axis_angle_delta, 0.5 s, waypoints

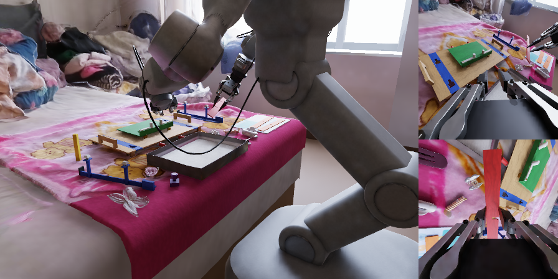R 404 -172 116, 48 21 -85, 78 34 52, 29. L 402 130 154, 56 -63 -53, -63 -74 23, 22. Camera -461 948 466, 59 -73 -33, -78 -63 0

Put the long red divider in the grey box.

right position: 2.3 14.3 -0.1; rotation: 0.22 -0.85 0.47 20.0; gripper: 1.5
left position: 8.5 -10.6 -2.0; rotation: -0.21 0.62 -0.75 24.9; gripper: 2.2
